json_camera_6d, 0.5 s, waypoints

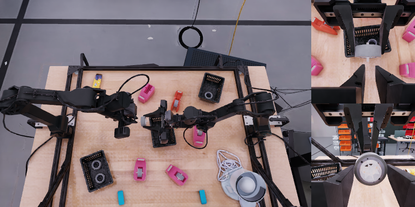R -40 76 928, -100 0 -2, -1 -92 40, 41. L -85 67 905, 58 32 75, 0 92 -40, 13. Camera 1060, 3 -40 -92
{"right": {"position": [-0.040, 0.076, 0.928], "rotation": [0.022, -0.397, -0.918, -0.007, -0.918, 0.397], "gripper": 0.041}, "left": {"position": [-0.085, 0.067, 0.905], "rotation": [0.814, -0.236, -0.530, 0.005, 0.916, -0.402], "gripper": 0.013}}

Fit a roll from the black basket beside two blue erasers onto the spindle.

{"right": {"position": [-0.040, 0.075, 0.928], "rotation": [0.024, -0.395, -0.918, -0.006, -0.919, 0.395], "gripper": 0.000}, "left": {"position": [-0.077, 0.063, 0.894], "rotation": [0.936, -0.145, -0.320, 0.005, 0.917, -0.399], "gripper": 0.024}}
